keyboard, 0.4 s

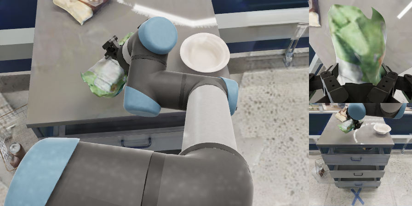R -96 805 582, -37 86 34, 64 50 -58, 76. Camera 929, 0 86 51, 100 0 0

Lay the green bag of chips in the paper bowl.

> d97 r6 w41 x1
